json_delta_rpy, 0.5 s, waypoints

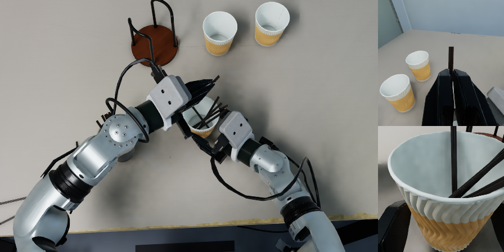R 379 -44 39, 60 76 -26, 79 -62 0, 62. L 387 -46 207, 55 -82 -14, -83 -53 -16, 3. Camera 65 -18 939, 32 0 -95, 1 -100 0

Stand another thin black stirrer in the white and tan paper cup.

{"right": {"position": {"x": 0.2, "y": -0.2, "z": 0.2}, "rotation": {"roll": 0.4, "pitch": -0.1, "yaw": 0.7}, "grip": 0.72}, "left": {"position": {"x": -3.2, "y": -6.8, "z": -50.7}, "rotation": {"roll": -3.5, "pitch": 5.4, "yaw": 6.1}, "grip": 0.00}}
